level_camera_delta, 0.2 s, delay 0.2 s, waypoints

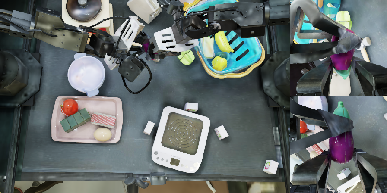R 30 683 291, -59 81 -4, 75 56 35, 27. L 12 681 329, 71 67 24, -51 71 -48, 25. Camera 848, 1 97 25, 100 -1 0

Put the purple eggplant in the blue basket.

R497492501501500501493 L500501500500500500493
